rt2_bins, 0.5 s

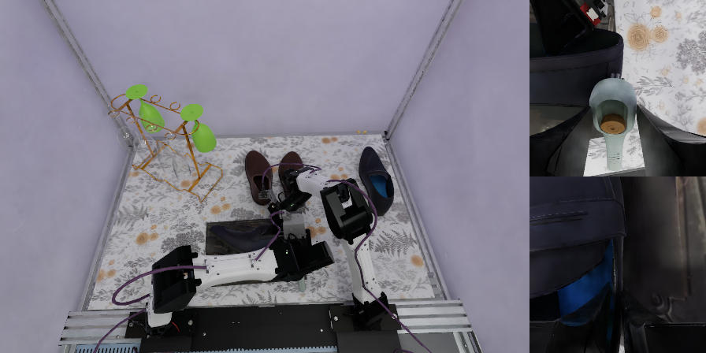R 266 -45 41, -47 71 -52, 61 -16 -77, 9. L 189 -112 115, 72 -16 -68, -3 -98 20, 42. Camera -123 -7 973, 56 -1 -83, -2 -100 0

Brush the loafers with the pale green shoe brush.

0 128 128 128 128 128 128 255 124 151 131 130 130 137 255
